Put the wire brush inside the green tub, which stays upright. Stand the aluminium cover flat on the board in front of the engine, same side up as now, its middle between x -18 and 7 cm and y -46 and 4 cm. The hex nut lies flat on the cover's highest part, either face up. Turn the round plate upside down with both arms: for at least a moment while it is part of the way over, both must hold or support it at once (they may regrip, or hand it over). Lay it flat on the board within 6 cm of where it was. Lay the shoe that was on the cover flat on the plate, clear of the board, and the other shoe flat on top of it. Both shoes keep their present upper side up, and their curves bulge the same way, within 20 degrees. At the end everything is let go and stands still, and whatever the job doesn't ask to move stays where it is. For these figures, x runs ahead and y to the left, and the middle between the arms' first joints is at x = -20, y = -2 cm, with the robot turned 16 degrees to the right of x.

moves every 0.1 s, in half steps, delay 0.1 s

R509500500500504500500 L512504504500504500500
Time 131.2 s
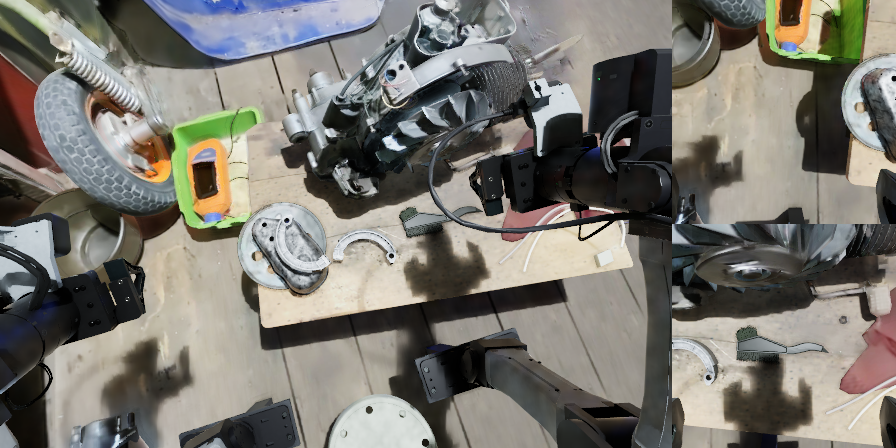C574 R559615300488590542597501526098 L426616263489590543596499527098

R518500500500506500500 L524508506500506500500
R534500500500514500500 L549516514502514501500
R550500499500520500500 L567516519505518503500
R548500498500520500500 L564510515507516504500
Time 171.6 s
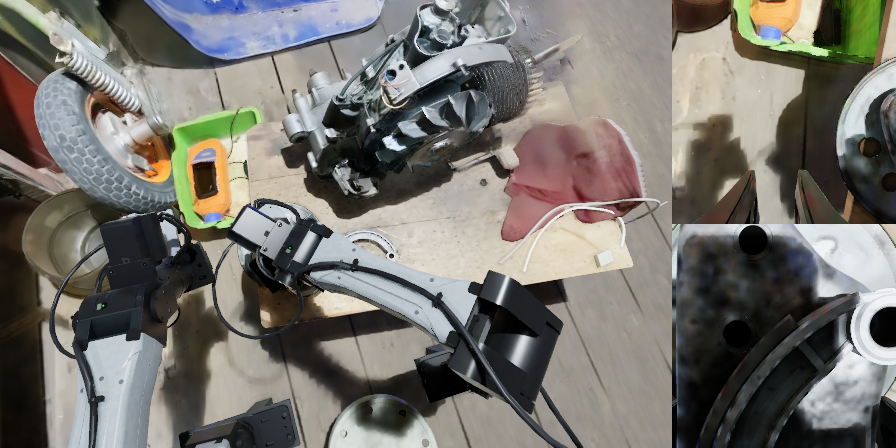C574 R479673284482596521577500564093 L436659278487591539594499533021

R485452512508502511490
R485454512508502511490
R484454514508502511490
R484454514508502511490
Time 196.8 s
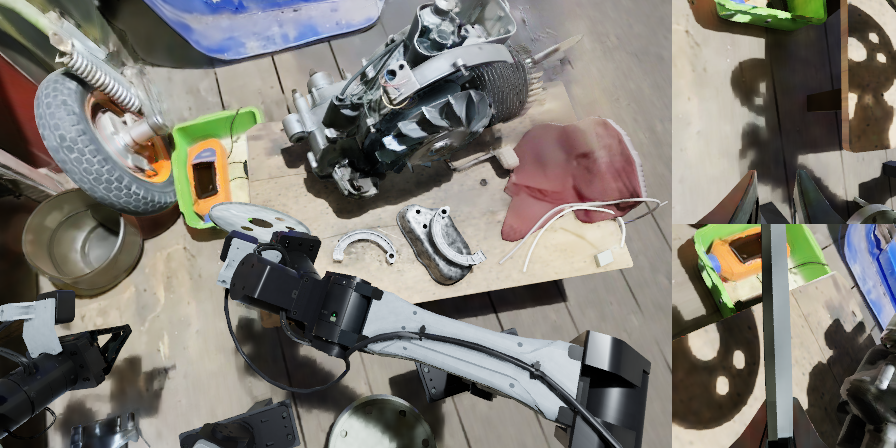C574 R476648285463568563531445577008 L418647249527583549592462513020

R506530501524472449493
R508530502524472449493
R508530502527472449493
R507532504526474450493
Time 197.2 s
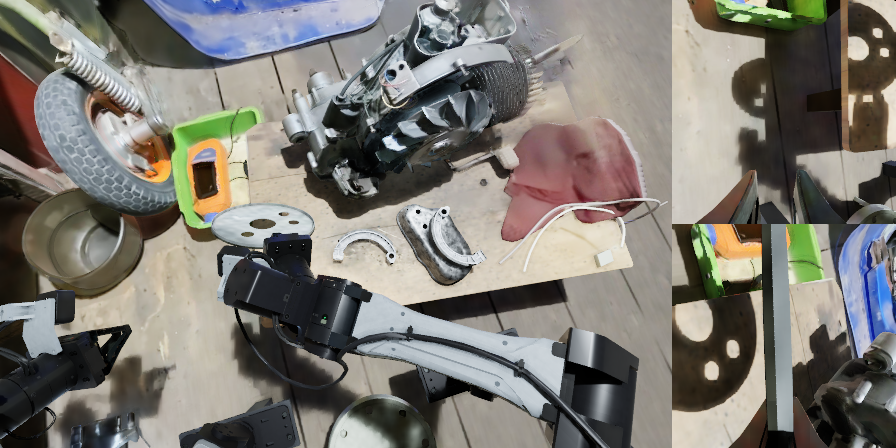C574 R476650285468567566508432573008 L418647249527583549592462513020

R507536504525474452493
R507548504519480460493
R511562501514486464493
R517576498509492471493
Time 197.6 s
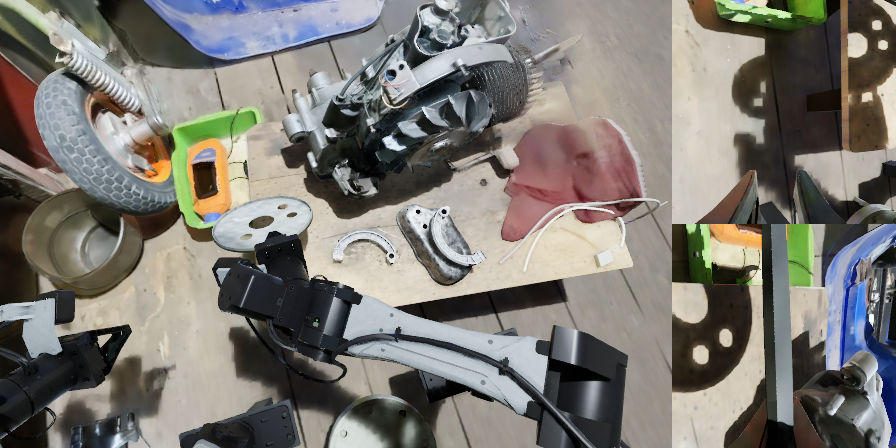C574 R474651286469564570489424564008 L418647249527583549592462513020

R523586494505496473493
R524574492501498476493
R524558492499500479493
R522544493499500484493
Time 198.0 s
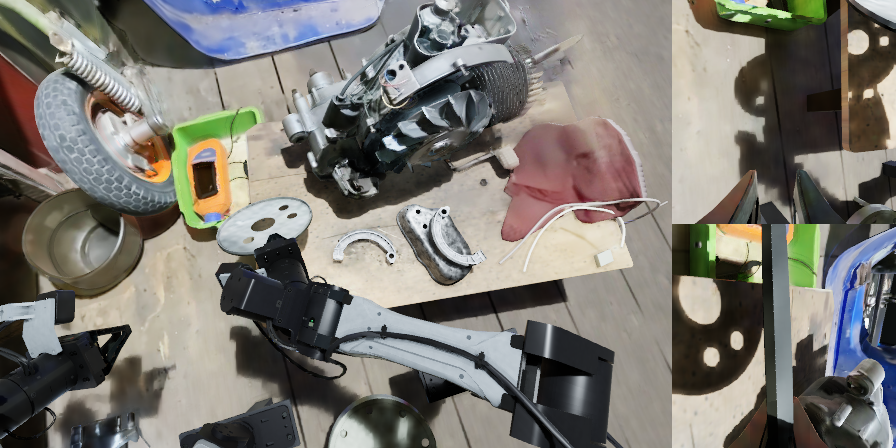C574 R474656286471564571483423562008 L418647249527583549592462513020

R522542493501500485493
R522542493501500485523
R523542494499500484523
R521538495498500486515
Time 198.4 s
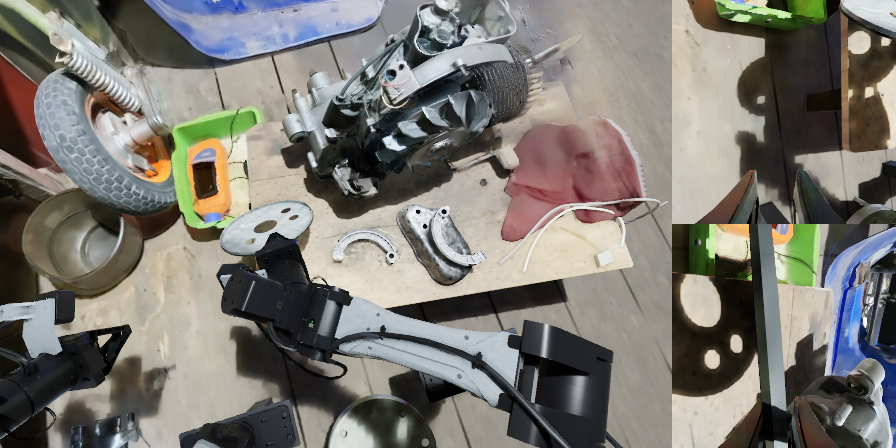C574 R474657286471563572482423561022 L418647249527583549592462513020

R515532497497500489500
R511526497496500491500
R505516498497500494500
R504518493
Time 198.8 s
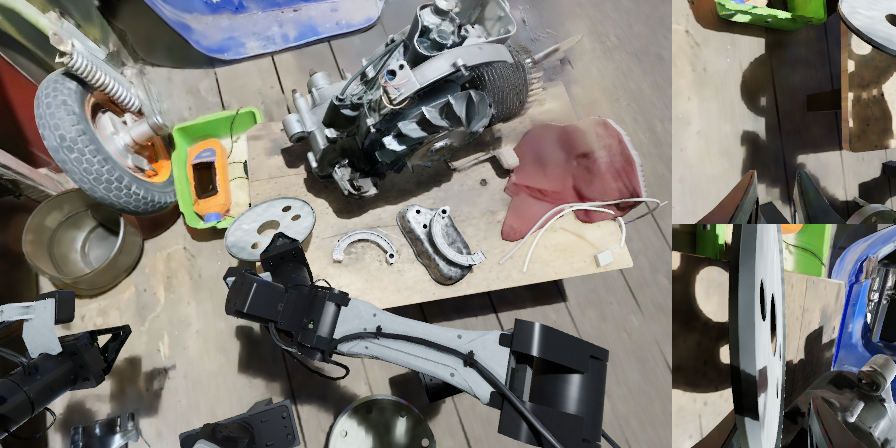C574 R476661286474564572479424561030 L418647249527583549592462513020

R504522488
R506536480
R504542475
R508546472
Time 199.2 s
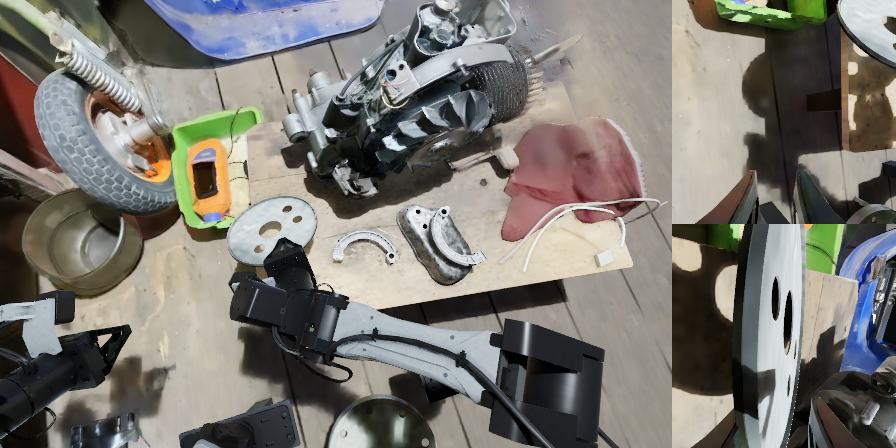C574 R477666284476566571476425561030 L418647249527583549592462513020

R508548472
R508546472
R508546472
R508544472
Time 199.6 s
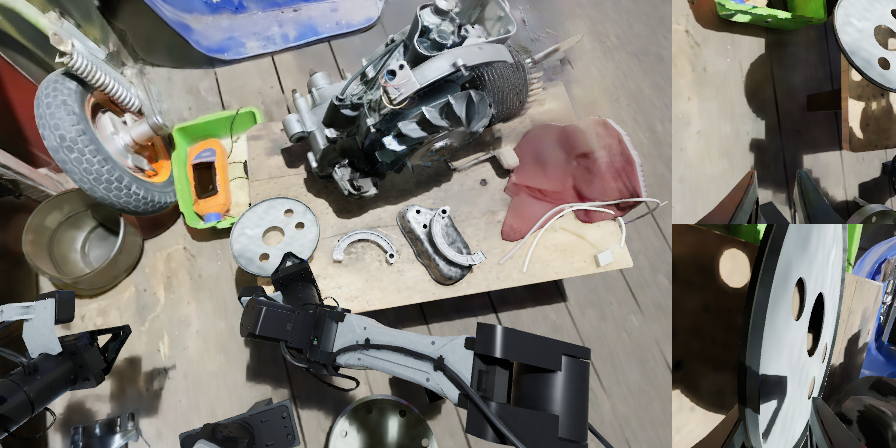C574 R479675279476566571475425561030 L418647249527583549592462513020

R508538475500504504500
R505524482500504504500
R505512482502504505500
R505506478501504507500
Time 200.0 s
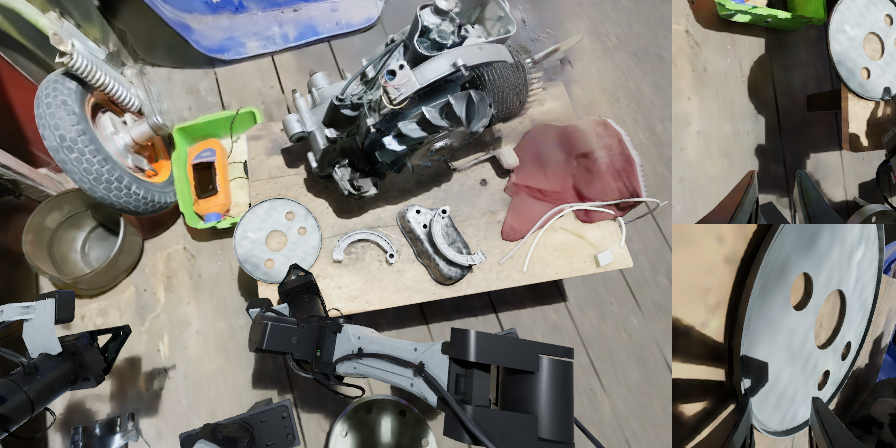C574 R481681275476566571475425561030 L418647249527583549592462513020

R508510475
R507508479
R504504484
R506502485
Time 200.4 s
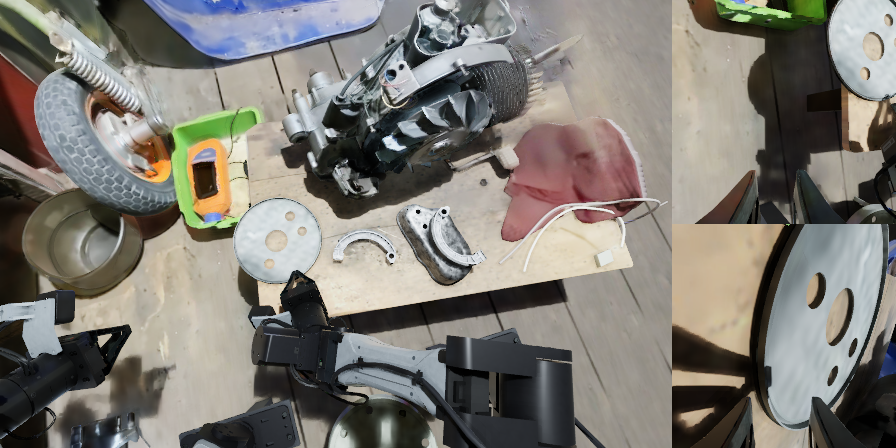C574 R482682272475565572476424560030 L418647249527583549592462513020

R507502483
R508500480
R507498481
R504496488
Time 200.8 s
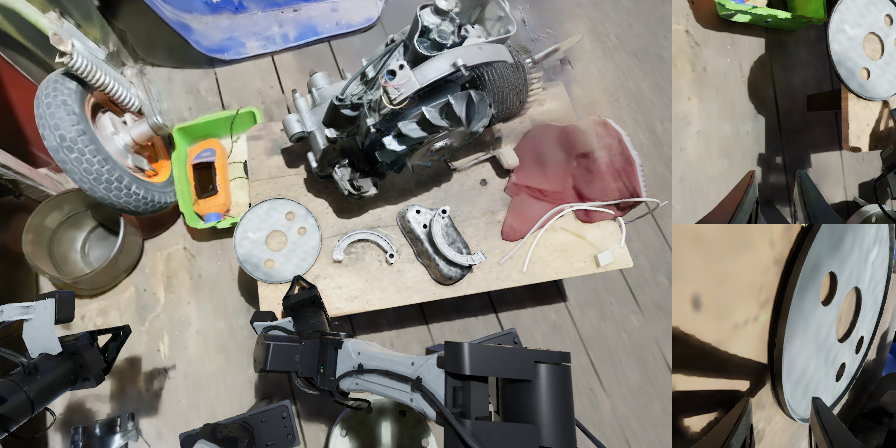C574 R483683269476565572476424560030 L418647249527583549592462513020

R501494494
R500494496
R500494496
R500494496
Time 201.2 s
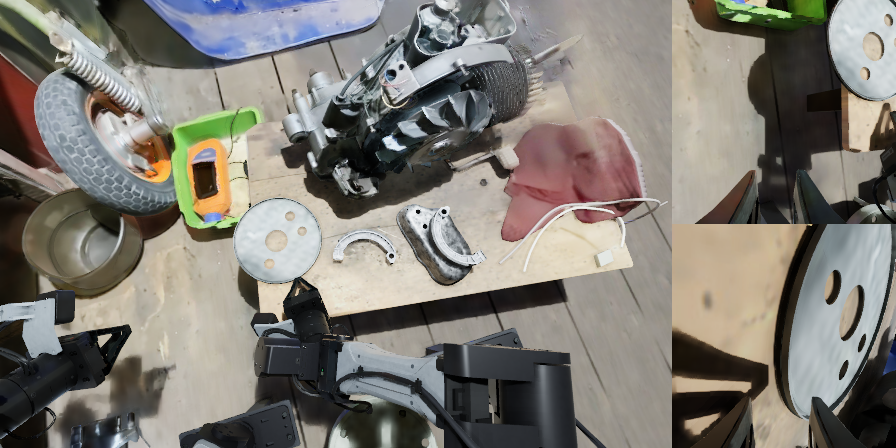C574 R483683269476565572477424561030 L418647249527583549592462513020

R500494496
R499492497
R499494497
R498496499
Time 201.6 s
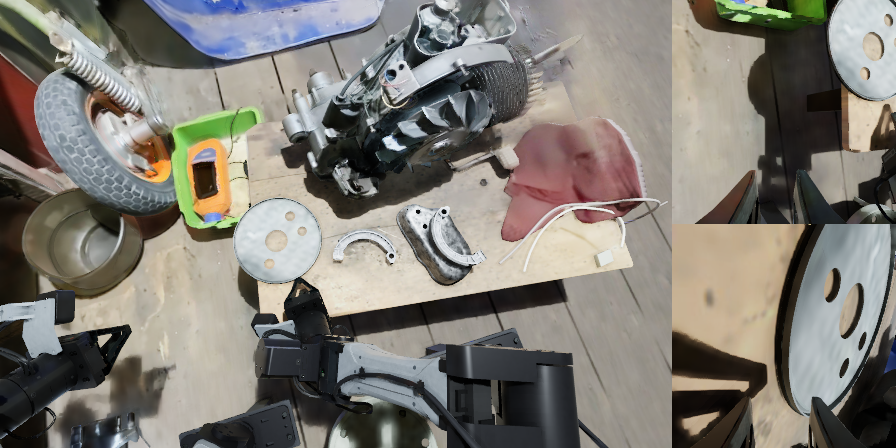C574 R483682268476565572478424561030 L418647249527583549592462513020

hold
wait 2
R499488497
R500476496
R503454495496502503500
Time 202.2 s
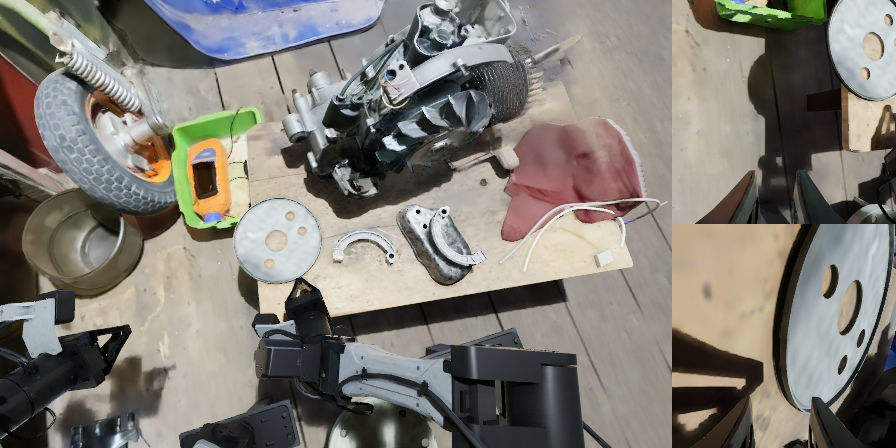C574 R484682268477565572477424561030 L418647249527583549592462513020

R503434495495504509500
R515428501488512519500
R529432509482518527500
R546450515475524527507
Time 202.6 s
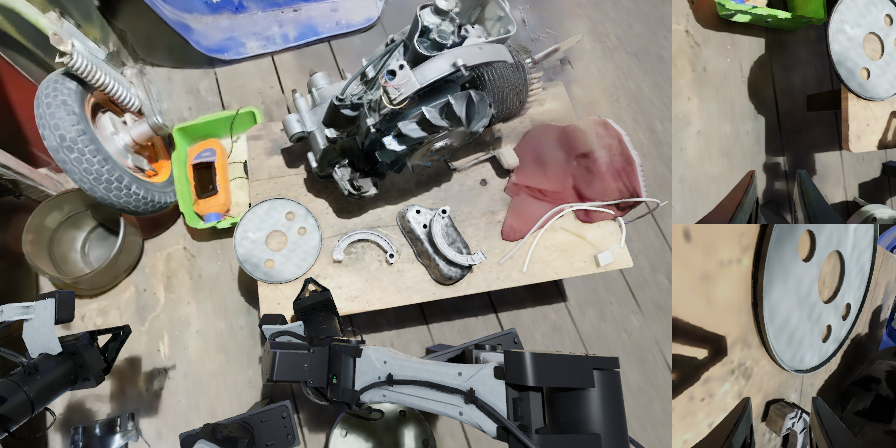C574 R489673267478567571478426564030 L418647249527583549592462513020

R561466521470528527507
R547490513476520517500
R548494512476520517500
R557492512473522517500
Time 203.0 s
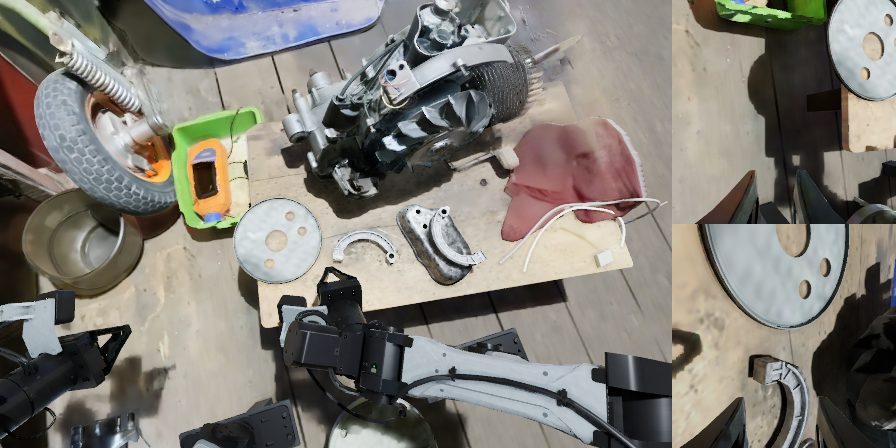C574 R499665270478572566496432573036 L418647249527583549592462513020

R548494512476518515500
R546488511475518518507
R557492512471520517507
R545494508476516515500
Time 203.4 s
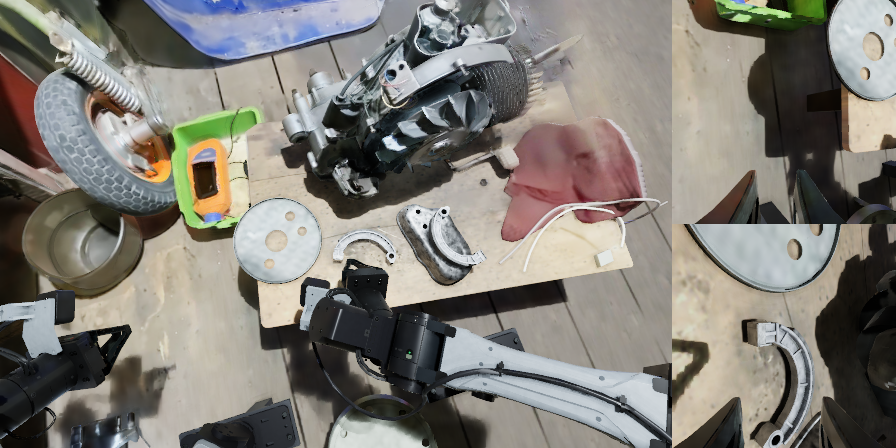C574 R509662273480578560510441580041 L418647249527583549592462513020

R543490509476516517500
R554492510471518517500
R543494509476514515500
R539486507477512518507
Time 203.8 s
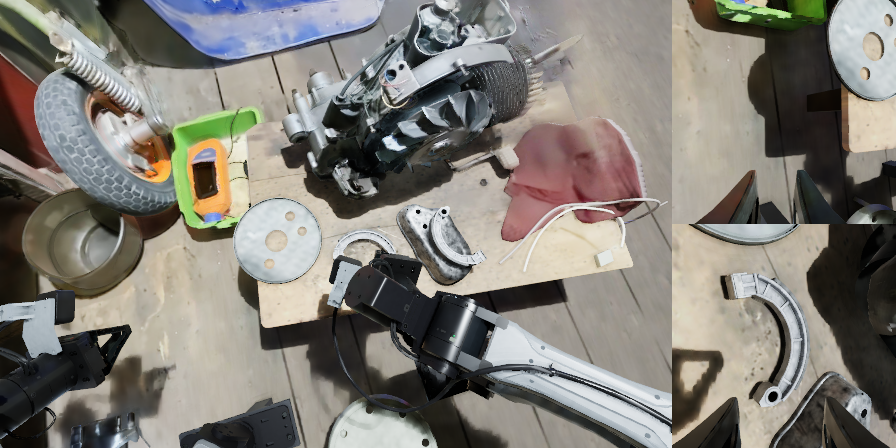C574 R519659276481582554526451583043 L418647249527583549592462513020

R550486508471514517507
R537486506476510515500
R530474511480508521500
R537466515479510523500
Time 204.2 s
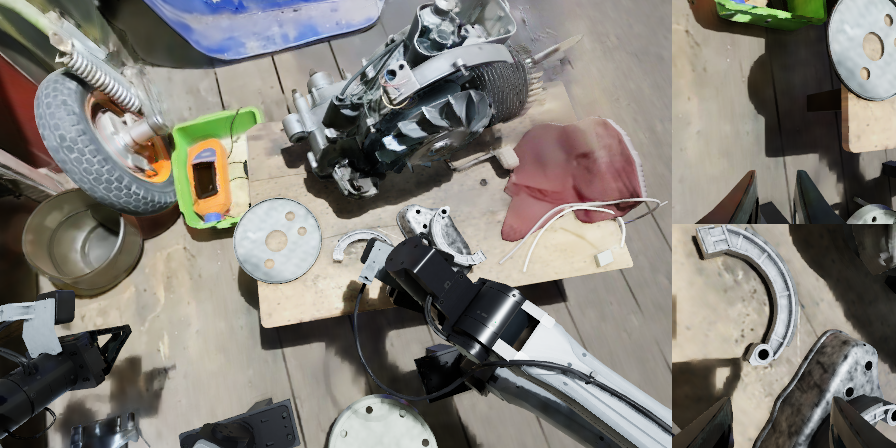C574 R530659277483587547539462584049 L418647249527583549592462513020

R528468515483506520500
R526462516484504523507
R537464515479506523507
R526466516484504521500
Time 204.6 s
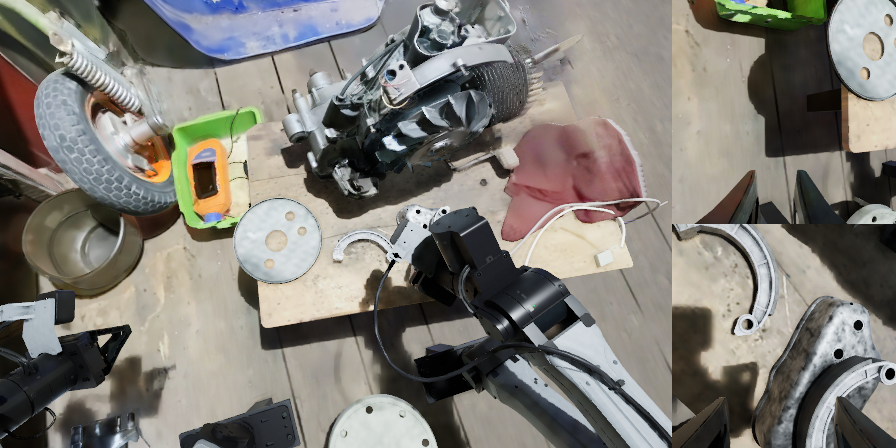C574 R540655279481590538553477582055 L418647249527583549592462513020

R524464519485502524500
R529468517484504523500
R529472522486504522500
R516488522493498519506
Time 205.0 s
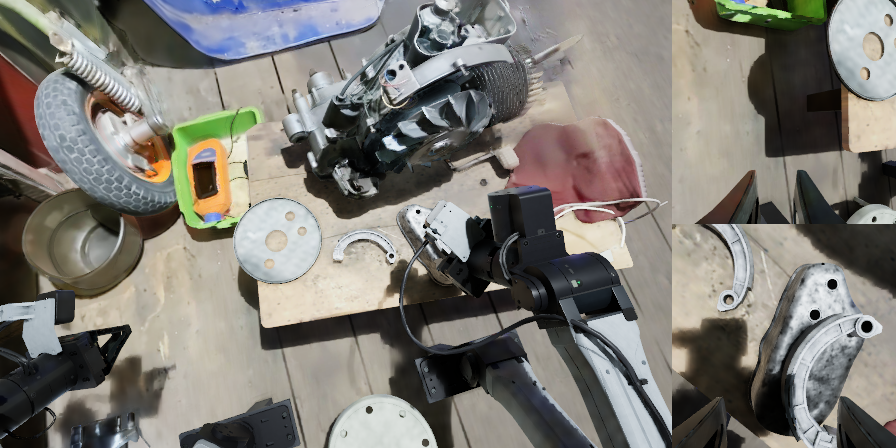C574 R549651281477592531563490577056 L418647249527583549592462513020

R506504519496496516506
R503512515495496513500
R504516513495496513500
R503520511494496511500
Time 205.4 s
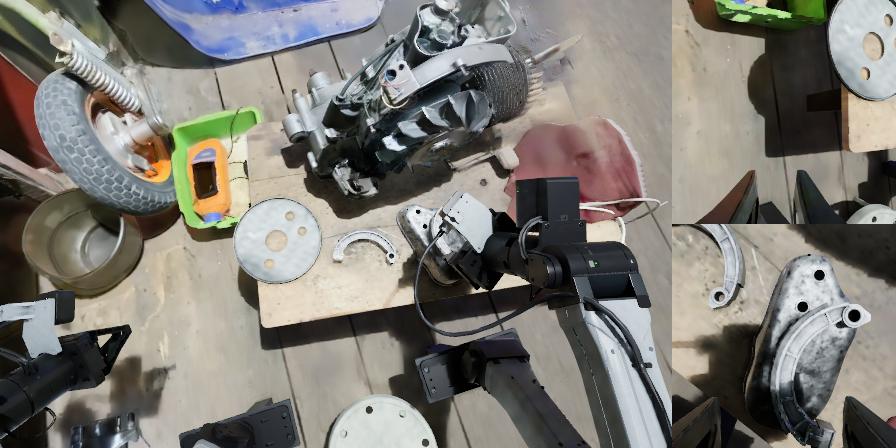C574 R553652282473592529566496575062 L418647249527583549592462513020

R500516509495496509500
R496514507498496508500
R494516508499496506500
R495520506499496506500
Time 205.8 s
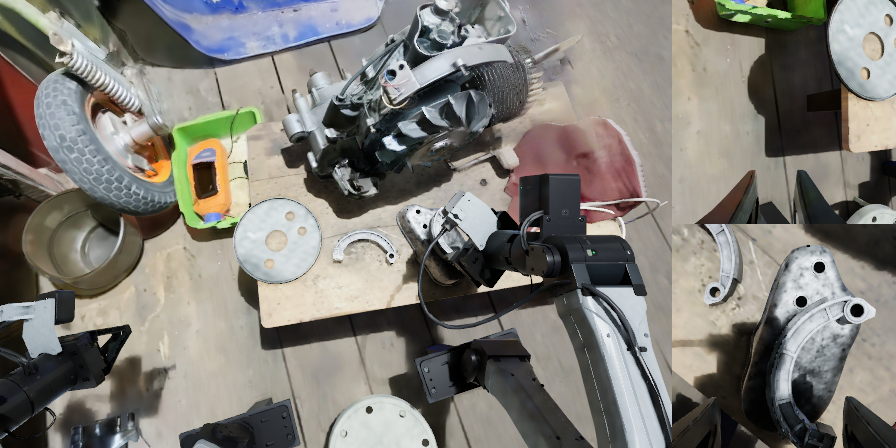C574 R554655283472592526566499575062 L418647249527583549592462513020

R495520506499496506500
R493514505499496506500
R495508506499496506500
R495504506499496506500
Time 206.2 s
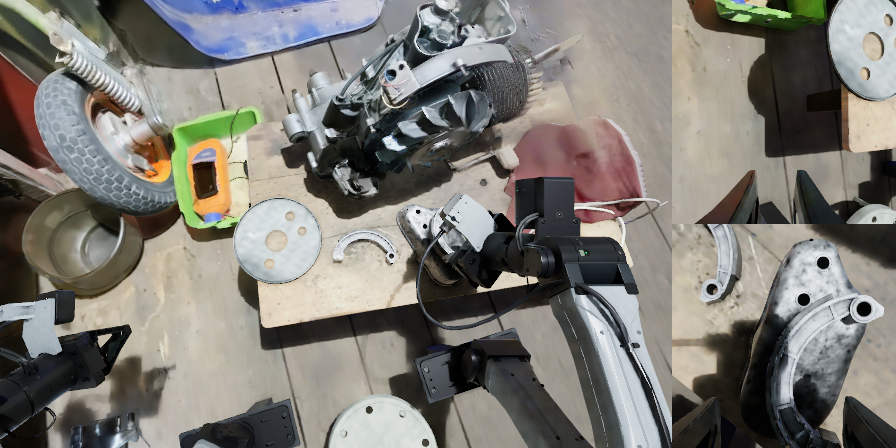C574 R554657283472592526566499575062 L418647249527583549592462513020

R495504506499498506500
R495504506499498506500
R495504506499498506500
R495504504499498506500
R496502503
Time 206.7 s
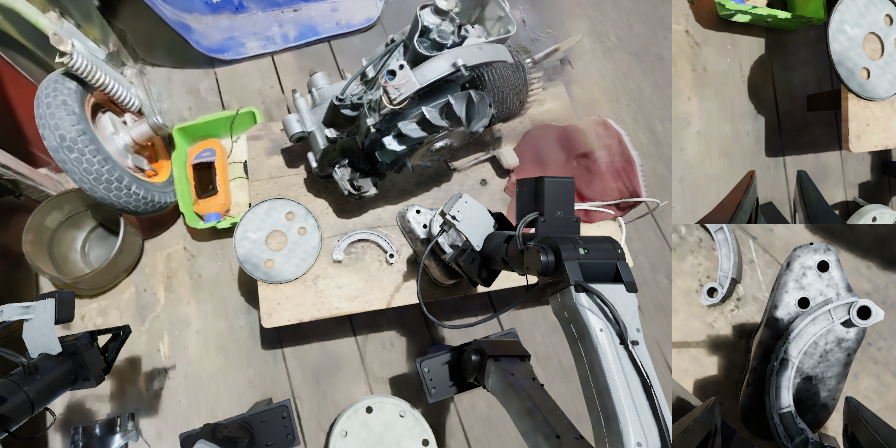C574 R554658283470592526565500576062 L418647249527583549592462513020

hold
hold
hold
hold
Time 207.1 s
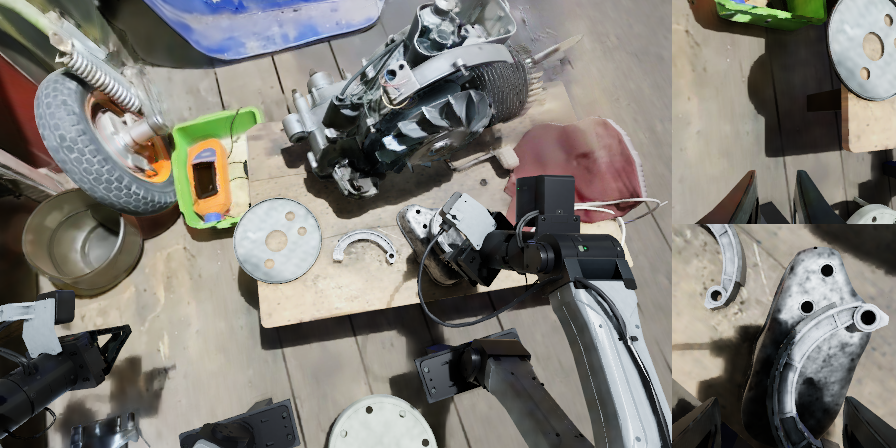C574 R553658284468591525565501576062 L418647249527583549592462513020

hold
R501514498
R501528494
R501538489
R500536491
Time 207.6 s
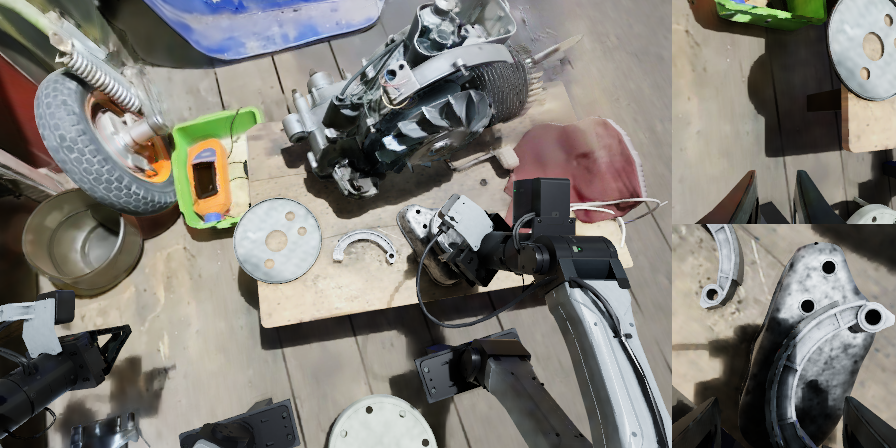C574 R553661283468591525565502576062 L418647249527583549592462513020

R500530496
R500528496
R499524497
R498522499
